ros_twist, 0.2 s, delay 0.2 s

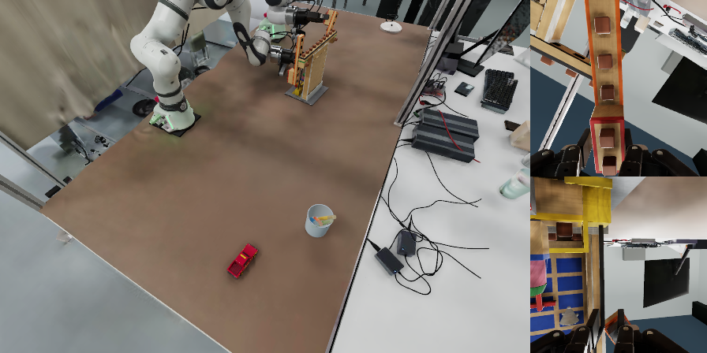R 442 97 138, 98 21 -4, -21 98 -1, 24. L 458 206 316, 99 -4 15, 11 87 -49, 37. Camera 850 -1135 850, -29 50 -82, 87 49 -1

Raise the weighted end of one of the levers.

right_twist: {linear: {x: 0.003, y: 0.015, z: -0.003}, angular: {x: -0.01, y: 0.01, z: 0.01}}
right_gripper: {position: 0.024}
left_twist: {linear: {x: -0.002, y: -0.001, z: 0.004}, angular: {x: 0.01, y: 0.00, z: 0.00}}
left_gripper: {position: 0.036}
